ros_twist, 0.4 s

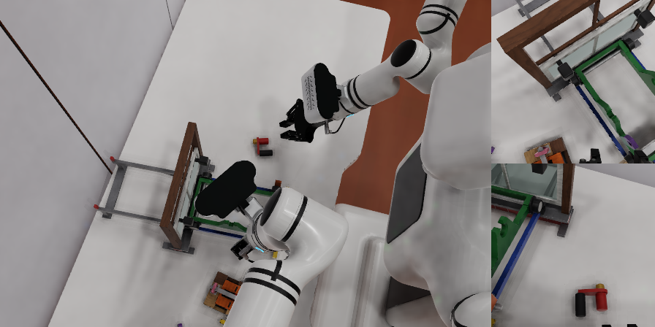R 270 -182 52, 55 10 -83, 34 -94 11, 18. L 274 78 125, 20 -11 -97, -51 -86 0, 40. Camera 227 260 949, 11 -36 -93, -96 -29 0

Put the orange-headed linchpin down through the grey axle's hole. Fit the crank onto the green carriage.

right_twist: {linear: {x: 0.002, y: 0.005, z: 0.001}, angular: {x: 0.00, y: -0.01, z: 0.00}}
right_gripper: {position: 0.018}
left_twist: {linear: {x: -0.024, y: 0.106, z: -0.031}, angular: {x: 0.10, y: 0.22, z: 0.38}}
left_gripper: {position: 0.040}
